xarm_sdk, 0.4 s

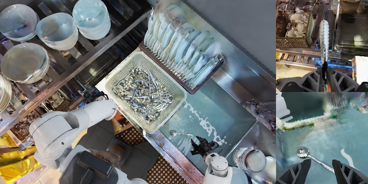R 352 -428 181, 38 46 -80, 77 -64 0, 36. L 274 243 309, 7 59 -80, 98 -20 -6, 7. Camera 233 -88 1367, 19 9 -98, 45 -89 0
right.set_servo_cartesian([352.5, -427.7, 181.0, -179.7, -36.4, 50.1])
right.set_gripper_position(371)
left.set_servo_cartesian([273.9, 243.3, 309.1, -175.4, -36.4, 75.6])
left.set_gripper_position(68)

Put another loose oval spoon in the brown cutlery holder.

right.set_servo_cartesian([352.3, -427.6, 180.9, -179.7, -36.3, 50.2])
right.set_gripper_position(382)
left.set_servo_cartesian([213.4, 324.0, 242.6, -170.0, -47.7, 74.9])
left.set_gripper_position(0)
